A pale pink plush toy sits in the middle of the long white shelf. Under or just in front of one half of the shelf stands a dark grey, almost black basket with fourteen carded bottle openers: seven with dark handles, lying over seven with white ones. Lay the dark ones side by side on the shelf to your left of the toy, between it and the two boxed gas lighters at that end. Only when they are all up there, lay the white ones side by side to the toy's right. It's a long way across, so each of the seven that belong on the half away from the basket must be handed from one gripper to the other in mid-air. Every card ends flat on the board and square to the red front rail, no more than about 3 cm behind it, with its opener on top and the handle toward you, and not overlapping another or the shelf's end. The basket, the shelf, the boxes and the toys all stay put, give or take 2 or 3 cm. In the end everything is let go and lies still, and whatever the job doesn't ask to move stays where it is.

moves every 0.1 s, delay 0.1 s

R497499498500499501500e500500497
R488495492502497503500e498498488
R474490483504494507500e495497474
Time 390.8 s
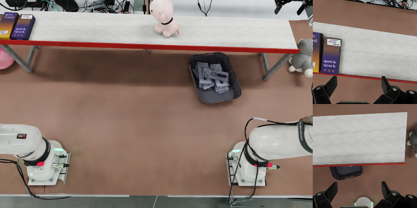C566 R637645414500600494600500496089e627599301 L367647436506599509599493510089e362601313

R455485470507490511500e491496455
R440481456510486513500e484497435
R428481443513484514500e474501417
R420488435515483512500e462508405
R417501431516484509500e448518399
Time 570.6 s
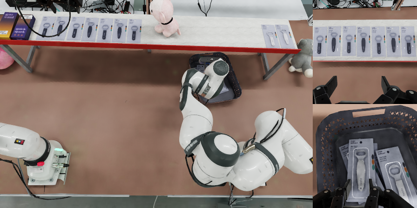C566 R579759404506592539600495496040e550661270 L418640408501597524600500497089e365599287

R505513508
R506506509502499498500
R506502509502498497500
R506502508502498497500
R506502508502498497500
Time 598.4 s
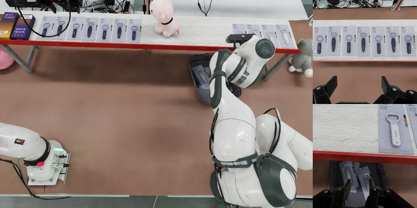C566 R596708400505586551600493502040e566642252 L418640408501597524600500497089e365599287

R491534490505498495500
R492533491505496495500
R492533492504495495500
R492534493504494495500
R491535493503493495500
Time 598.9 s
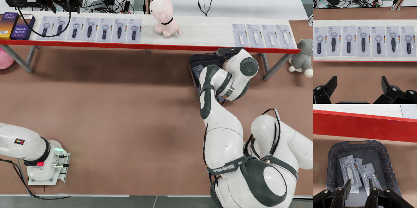C566 R591723398506584555599490504040e565647249 L418640408501597524600500497089e365599287

R491537494501491496500
R491538496500490496500
R492538499498489497500
R491539502497489497500
R488539507496488498500
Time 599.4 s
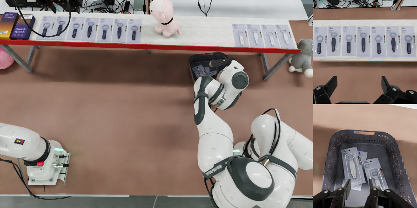C566 R588740395504583555598486514040e561652252 L418640408501597524600500497089e365599287

R486539510494487498500
R487527509495489499500
R488522514493489500500
R488518516492489500500
R488517517491489501500
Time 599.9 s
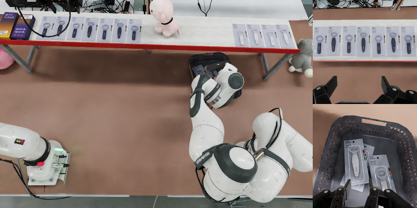C566 R586751398499587549596486526040e555654261 L418640408501597524600500497089e365599287

R490513515493491500500
R492511513494493500500
R493510510495494499500
R492510507495494499500
R493509506495494499500
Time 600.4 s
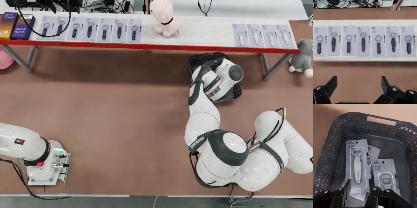C566 R585754403496589545595489530040e552654270 L418640408501597524600500497089e365599287

R494509506496495498500
R495508506496495498500
R496508506496495498500
R497506505496495498500
R498504503497495498500
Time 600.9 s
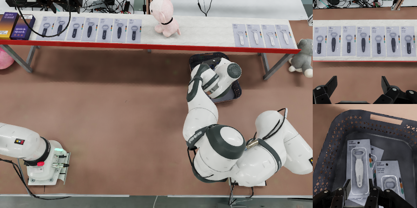C566 R583757405495590542594491532040e551654274 L418640408501597524600500497089e365599287

R499502502497496498500
R498501501497496497500
R498501500498496497500
R498501500498496497500
R499500500498497498500
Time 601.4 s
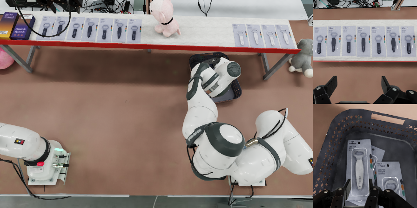C566 R583758405494591541594491534040e551655275 L418640408501597524600500497089e365599287

R501499501499498498500
R502498502
R502497502
R501498501
hold
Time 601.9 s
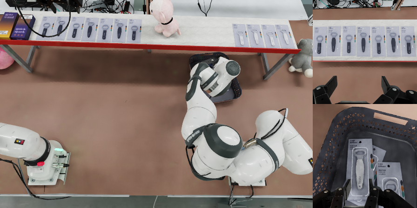C566 R583758405495591540593489535040e550657275 L418640408501597524600500497089e365599287

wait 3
R497506502
R496512506
R496518507
R497524508
R499520507
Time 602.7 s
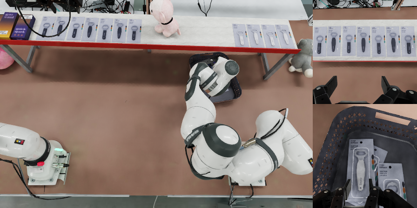C566 R582760406495592539593490536040e549658276 L418640408501597524600500497089e365599287

R500514507
R500507506503501501500
R499504505503500502500
R499503504503500502500
R500503503
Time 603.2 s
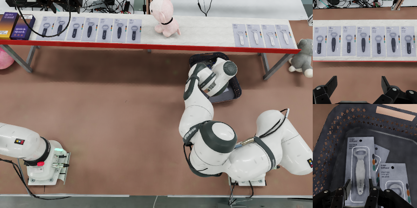C566 R582763407494592540593490535040e548660278 L418640408501597524600500497089e365599287

R501502502501500500460
R502502501501500500460
R502502500500500499461
R503503499500500499477
R502503498499500499483
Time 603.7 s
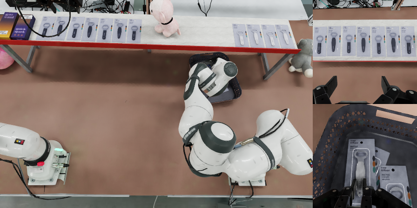C566 R582763408494591541593490535018e548661278 L418640408501597524600500497089e365599287

R502503498499500499483
R503497494502501500483
R504490490504502500490
R507479478505505500490
R508469467506507500490
R505449457504509502490
R499433452501509503490
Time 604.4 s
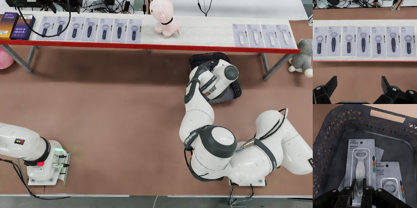C566 R585756403500588547594484530018e553658268 L418640408501597524600500497089e365599287

R496422449497509504490
R495443458495507506490
R497447459493508506490
R502450459490510505490
R503441459490512504490
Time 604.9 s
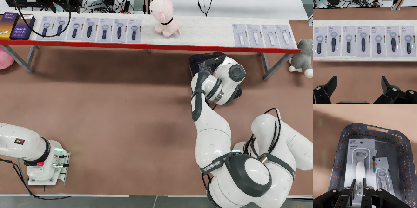C566 R584732392503589545596485522018e565649248 L418640408501597524600500497089e365599287

R501434457492512505490
R501432454494512504490
R505431453498512503490e535533446
R509430454501513501490e531545448
R515427468507512501490
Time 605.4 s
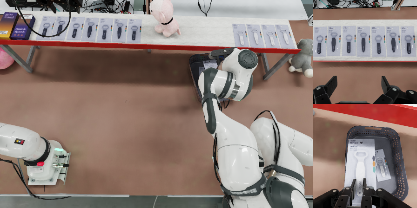C566 R581706379503592540599492513018e576650235 L418640408501597524600500497089e365599287

R519424480511511502490
R521435503511510503490
R521448520508509503490
R520468532503508503490e482469528
R521480541499508502490e477453541
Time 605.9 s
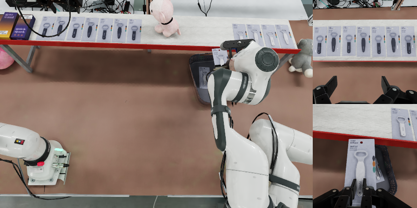C566 R583686381503585553600493506018e577657231 L418640408501597524600500497089e365599287

R520488547496507502490
R517494549494504502490
R514497551493503503490
R512498551493502504490
R510499550493502505490
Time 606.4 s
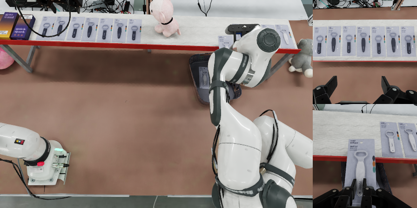C566 R589682396507586551600493499018e569647245 L418640408501597524600500497089e365599287

R510498550494501505490
R510498550494501505490
R511498550495501505490
R509498537496500504490
R509498534496500504490
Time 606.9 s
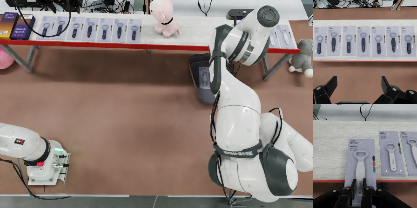C566 R591683413505588547600495498018e565634263 L418640408501597524600500497089e365599287

R509498530497500504490
R509498529497500504490
R509498522498500503490
R510499520498501503490e511479525
R510500517498501503490
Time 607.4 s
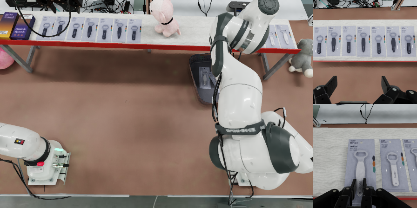C566 R592684421503589545600497498018e566629273 L418640408501597524600500497089e365599287

R509500516498501502490
R509500516
R509500515
R509499515499500503490
R509499514499500503490
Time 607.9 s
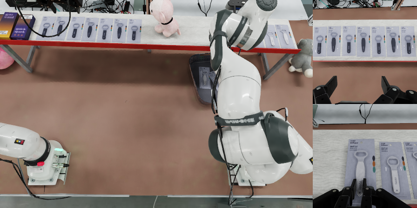C566 R593686425504590544600497497018e566627278 L418640408501597524600500497089e365599287

R509498513499500504490
R508497511499501504490
R507496508499501503490
R507495507500500503490
R506494505
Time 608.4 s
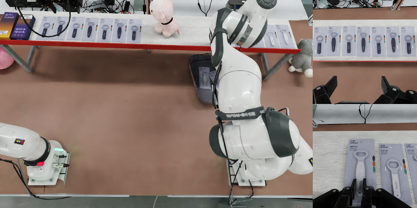C566 R593687427504590544600497497018e566626281 L418640408501597524600500497089e365599287

R507494505
R507495504
R506495503
R505496502
R504497501
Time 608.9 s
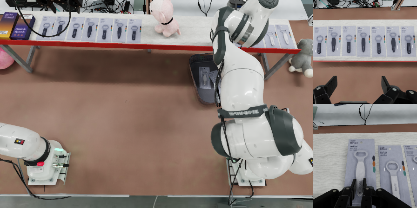C566 R594686428502590544600499497018e568624282 L418640408501597524600500497089e365599287

R502498500
hold
R499500498
R498501498
R499501498
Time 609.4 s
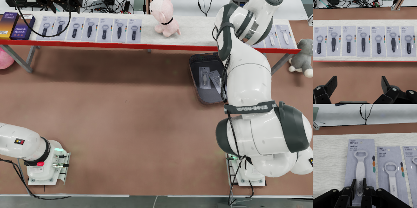C566 R595685429500590544600501498018e570622283 L418640408501597524600500497089e365599287

R499501498
R500501498
R500501498
R501501498
R502501498
R502501499
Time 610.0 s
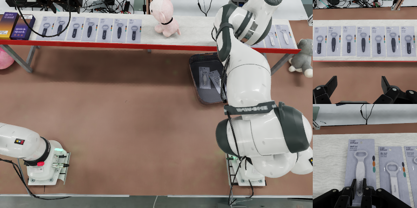C566 R594685428500590544600500498018e570622283 L418640408501597524600500497089e365599287

R503501499
R503501499
R503502499
R502501499
hold
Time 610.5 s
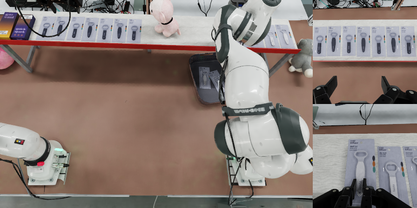C566 R595685428502590544600499498018e569623282 L418640408501597524600500497089e365599287

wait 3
R499507500
R500514499500500502490
R499519499
R498521500
R496516502
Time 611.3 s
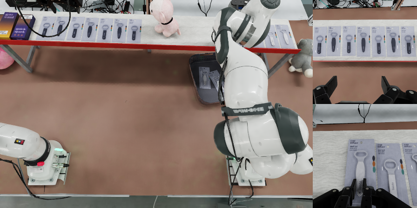C566 R596690427503590543600498497018e569623282 L418640408501597524600500497089e365599287

R495510503501498502490
R495505503501498502490
R495503504501498503490
R495503504501498503490
R495504504501498503490
R495503504501498503490
R495503504501498503490
R495502504501498503523
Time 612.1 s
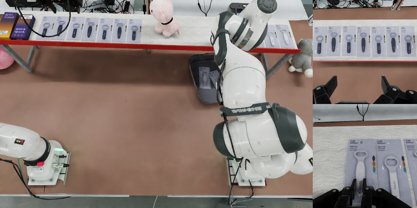C566 R596692427503590543600498496018e568623282 L418640408501597524600500497089e365599287

R495502504501498503523
R495502504501497502523
R497502503500497501514
R498495501
R499487499
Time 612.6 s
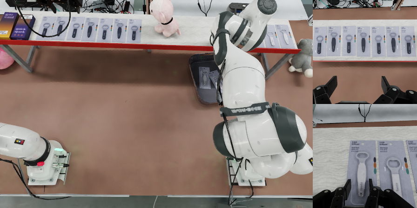C566 R595692427502590544600499498040e569623281 L418640408501597524600500497089e365599287

R499480488
R498474477
R496476463500499501500
R497480452501499499500
R499490444502500497500
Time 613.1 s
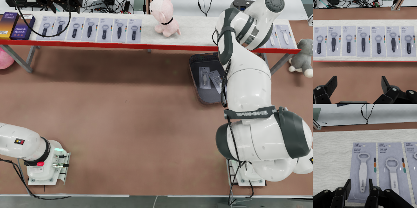C566 R594685423497589546600504499040e570624276 L418640408501597524600500497089e365599287

R501496440503501495500
R503507443504503493500
R504515446505504493500
R504525456506506494500
R506531465507507494500
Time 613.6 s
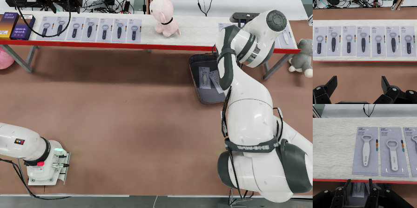C566 R593690406500587549600500500040e570632258 L418640408501597524600500497089e365599287

R507536476507507494500
R508539482507507495500
R508539487506507495500e492532480
R507539490506506496500e493528485
R507539492505505496500
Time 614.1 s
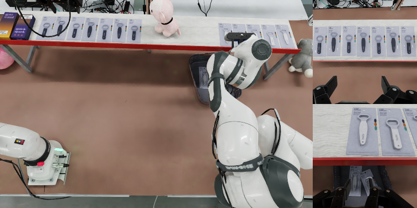C566 R594707401507584555600495495040e568641250 L418640408501597524600500497089e365599287

R507538493505503496500
R507538493504501496500
R508538494503499497500
R509540495502497497500
R510541496500496498500
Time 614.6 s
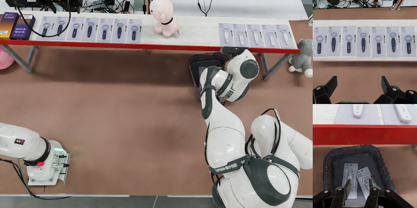C566 R596721400510580559599492494040e565644251 L418640408501597524600500497089e365599287

R511543496498495499500
R510543495496493500500e487495527
R511543495494491501500
R511543495492488502500
R510543495490485503500
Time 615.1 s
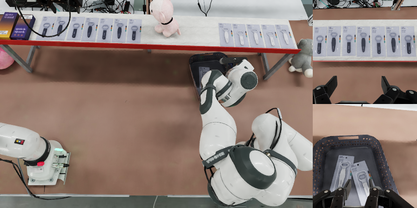C566 R602736398507581558599490503040e561645258 L418640408501597524600500497089e365599287

R509542495488483504500
R505530496490487504500
R504526495490487505500
R500523495490487506500
R497522494490486507500
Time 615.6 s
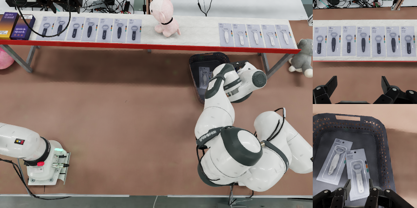C566 R609749395495588546597493522040e555645273 L418640408501597524600500497089e365599287

R495516497493490506500
R493514500494492505500
R490513502495494504500e502489524
R488514501495494504500e502491521
R488514501496495503500
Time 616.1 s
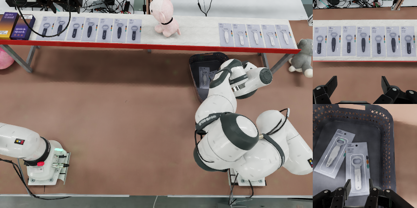C566 R610753395490590542596497529040e554644281 L418640408501597524600500497089e365599287

R490513501496496504500
R490512502496496504500
R490511503497496504500
R490509503497497504500
R490506502498497504500
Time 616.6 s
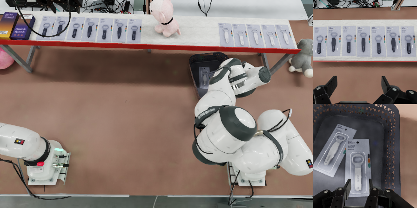C566 R610758396489592539595498532040e554644286 L418640408501597524600500497089e365599287

R490503501498498504500
R490502501499498504500
R490501500499498503500
R490501500499498503500
R491501500499499503500e503494504
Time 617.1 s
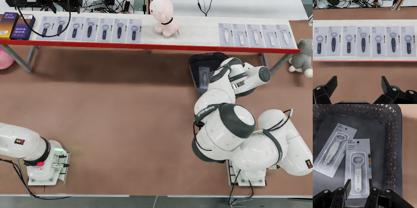C566 R609758396487592538594500534040e554644288 L418640408501597524600500497089e365599287

R494500500e503494504
R497500500
hold
hold
hold
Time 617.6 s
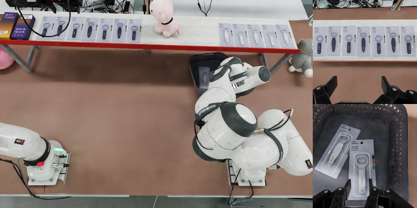C566 R607759396485591537594502534040e554643288 L418640408501597524600500497089e365599287

hold
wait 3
R500506503
R500513506501499498500
R500520507
R501526507
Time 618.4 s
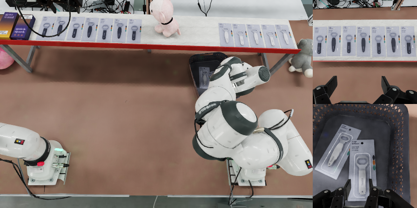C566 R606760397484591537594502535040e554643290 L418640408501597524600500497089e365599287

R503521506
R506514505501501497500
R507507505502501497500
R507504505502501496500
R506503503502501496500
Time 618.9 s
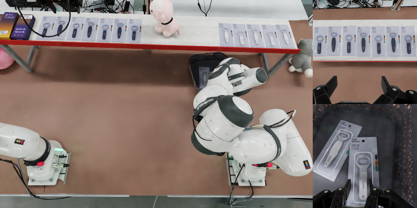C566 R606765398483591537594503535040e553645294 L418640408501597524600500497089e365599287

R506503502501501496500
R505503502501501497460
R503501501501501498460
R501501499500501499461
R499502496499500500477
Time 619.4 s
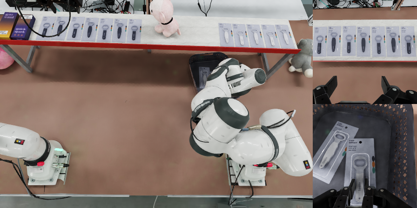C566 R608765399486591539594499535018e552647293 L418640408501597524600500497089e365599287

R499503496498501500483
R499503496498501500483
R499495493499502500483
R498487491499504499490
R494473485498506498490
R490460479498507497490
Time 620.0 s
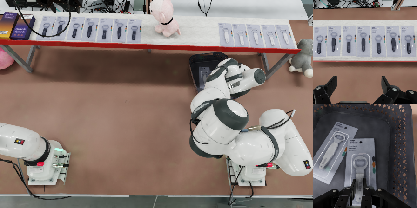C566 R607764398489591539595498532018e553647288 L418640408501597524600500497089e365599287

R480442474496508497490
R472433469495508498490
R468428468493508500490
R468429468492508501490
R476431467492509502490
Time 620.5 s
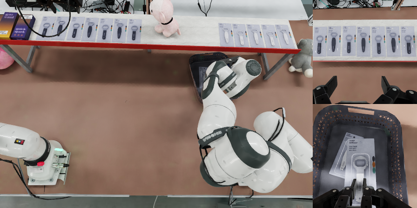C566 R595737391500593536597492521018e562642262 L418640408501597524600500497089e365599287

R481434466493509502490
R489434465496510501490
R493433463499510500490
R496431462503510499490
R497429462506509499490
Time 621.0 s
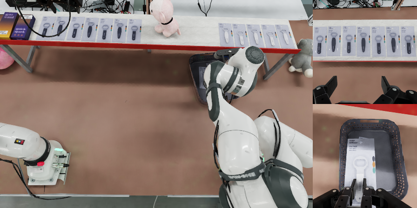C566 R585714382499594533599496512018e573644242 L418640408501597524600500497089e365599287

R498427473510509499490
R499425485512508499490
R502436507511507499490
R503447525508507499490e485490516
R506466538502506500490e476467535
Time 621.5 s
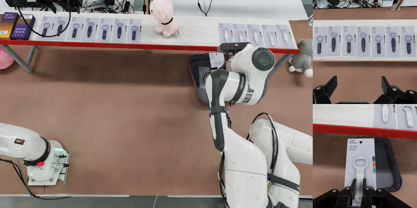C566 R579689377501587549600496505018e577658230 L418640408501597524600500497089e365599287

R509479548498506500490
R510488554494505501490
R509494557493504501490
R506497558492503502490
R504496557492501503490
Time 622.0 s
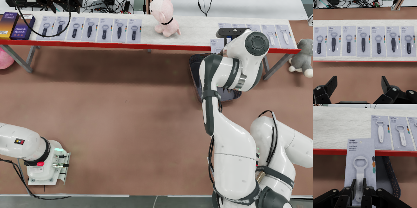C566 R578683392506587549600494498018e569652242 L418640408501597524600500497089e365599287

R503496556493500504490
R503495556494499504490
R504494556494499504490
R504494556495499504490
R507493543496499504490
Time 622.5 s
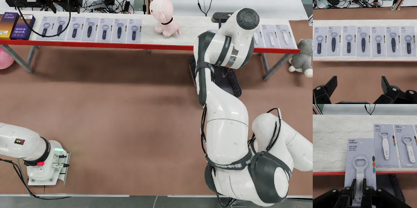C566 R574684410506589544600495496018e563640260 L418640408501597524600500497089e365599287

R508493541496498504490
R509493537497498504490
R509493536497498504490
R511493530498498504490
R512494527498499504490
